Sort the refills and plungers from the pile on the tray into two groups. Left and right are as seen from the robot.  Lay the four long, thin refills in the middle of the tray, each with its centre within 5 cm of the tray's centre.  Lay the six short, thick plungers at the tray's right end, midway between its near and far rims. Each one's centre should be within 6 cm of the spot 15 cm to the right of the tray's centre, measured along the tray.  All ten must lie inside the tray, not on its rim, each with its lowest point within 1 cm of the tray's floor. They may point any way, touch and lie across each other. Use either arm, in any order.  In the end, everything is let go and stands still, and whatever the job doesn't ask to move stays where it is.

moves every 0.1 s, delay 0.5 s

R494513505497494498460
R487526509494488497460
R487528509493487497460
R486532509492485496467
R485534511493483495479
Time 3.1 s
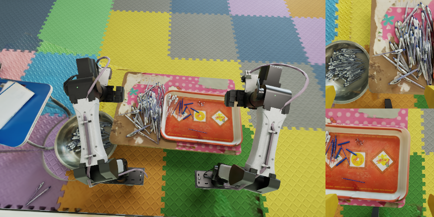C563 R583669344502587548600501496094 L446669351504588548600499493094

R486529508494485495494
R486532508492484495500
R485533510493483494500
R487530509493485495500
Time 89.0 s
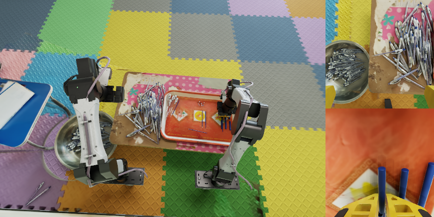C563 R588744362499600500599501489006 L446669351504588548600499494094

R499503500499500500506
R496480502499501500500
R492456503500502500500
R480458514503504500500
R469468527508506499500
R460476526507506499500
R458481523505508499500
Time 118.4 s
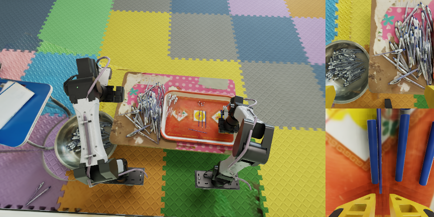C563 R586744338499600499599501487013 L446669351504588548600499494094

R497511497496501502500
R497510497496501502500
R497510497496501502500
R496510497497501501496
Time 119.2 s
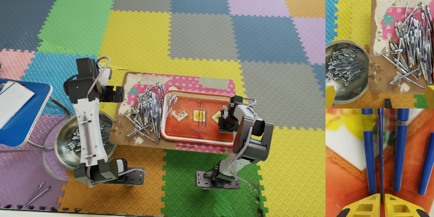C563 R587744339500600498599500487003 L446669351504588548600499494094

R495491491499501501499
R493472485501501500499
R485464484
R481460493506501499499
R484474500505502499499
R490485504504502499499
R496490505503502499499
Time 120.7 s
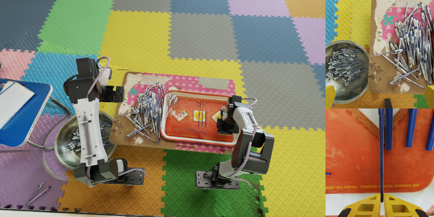C563 R581735332499600497599501485002 L446669351504588548600499494094

hold
hold
R487500506
R473500512
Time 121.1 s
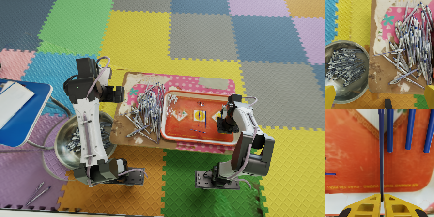C563 R581733334499600499599500485002 L446669351504588548600499494094

R468500515
R467503514499502500499
R465506514497503501499
R467507512497503500499
R468511513497503500499
R468515513497503500499
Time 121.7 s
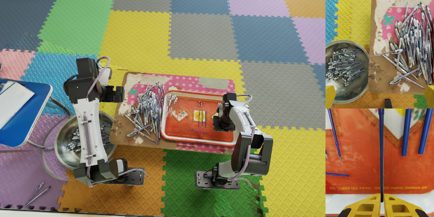C563 R574731337500600502599500489002 L446669351504588548600499494094

R470517513497503500499
R474516512498503500499
R485512507498503500499
R490515505498503500499
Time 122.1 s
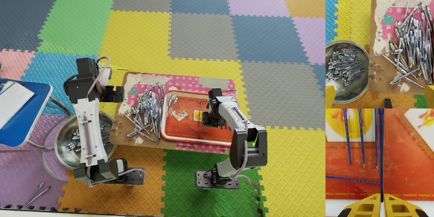C563 R562732342500600501600501491002 L446669351504588548600499494094

R493519504
R493521503
R495520500497501499499
R496518498497501499499
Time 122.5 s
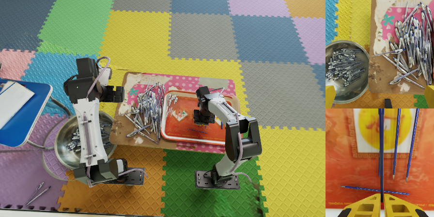C563 R553735346500600500600500490002 L446669351504588548600499494094

R497518497497500499499
R497519496496500499499
R498520495496500499499
R499520494495500499499
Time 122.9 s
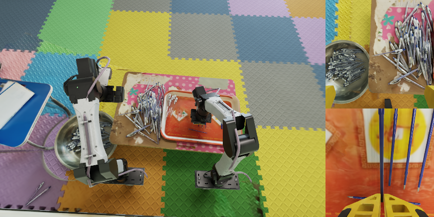C563 R550738348499600502599501489002 L446669351504588548600499494094

R500517493495500499499
R501515492495500499499
R501513492496500499499
R501513493496500499499
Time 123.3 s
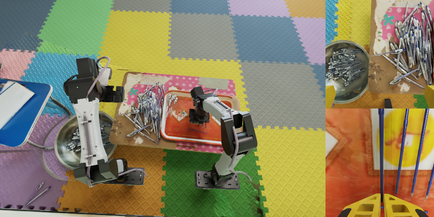C563 R549740350499600503599501489002 L446669351504588548600499494094

R501513493496500499499
R502513493496500499499
R502511492496501499499
R502508493
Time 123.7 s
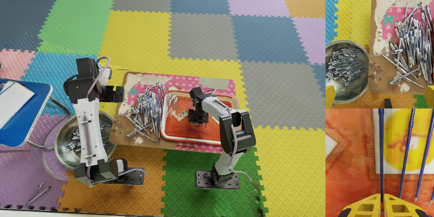C563 R548741350499600502599501489002 L446669351504588548600499494094

R501504496
R500502498
hold
hold
hold
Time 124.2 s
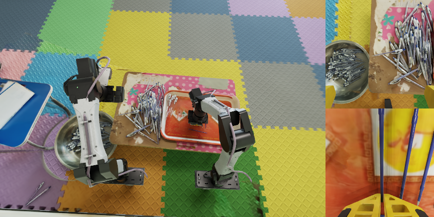C563 R549744348500600499599500488002 L446669351504588548600499494094

hold
R500500500500499500514
R500499500500499500513
R500475500500499500509
R500452500
R511440513504500502540
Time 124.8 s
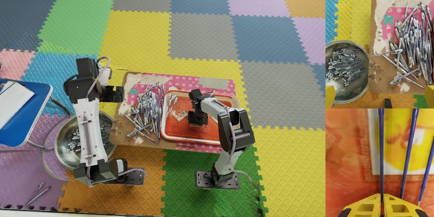C563 R549744348500600498599500488002 L446669351504588548600499494094

R520437528511500503540
R532442527510499503540
R538447523507499502540
R539447523507497501530
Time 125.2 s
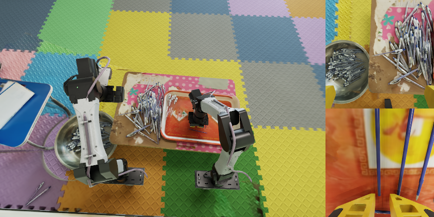C563 R550741343503599490599496488013 L446669351504588548600499494094

R539446523507497501511
R527461517507496501500
R515477512506496500500
R506488505504497500500
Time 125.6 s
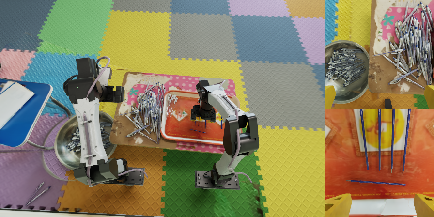C563 R557726348500600493599499486084 L446669351504588548600499494094

R505489505503498500500
R505489505503499500500
R505489505503500500500
R505492504503500500500
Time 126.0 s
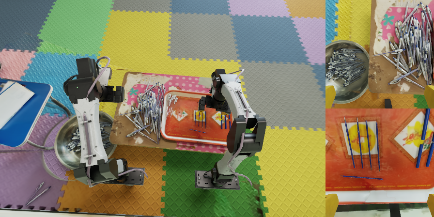C563 R566715353499600496599500487093 L446669351504588548600499494094

R503494502
R502496501
R501496501
R501497500
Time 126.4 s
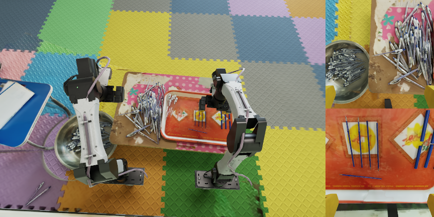C563 R566714354499600497599501489093 L446669351504588548600499494094

R500497500
R500497500
R500497500
R500498500
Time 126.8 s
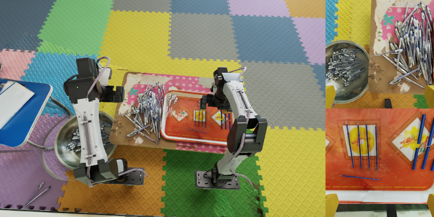C563 R567713354499600498599501489093 L446669351504588548600499494094

hold
hold
hold
hold
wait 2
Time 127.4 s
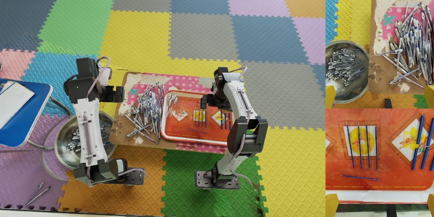C563 R567712354499600499599501489093 L446669351504588548600499494094

hold
hold
hold
hold
